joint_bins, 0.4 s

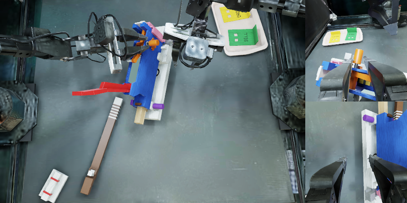R joints -28 6 10 33 78 -114, 77 -84 163, -48 21 -85, 24 97 11, 34. L joints 26 5 48 24 -45 -10, 151 20 153, 15 -97 -20, -99 -14 -7, 15. Camera -199 8 874, 24 0 -97, -4 -100 -1

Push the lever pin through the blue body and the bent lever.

149 136 114 109 131 100 144 128 128 128 128 128 128 65
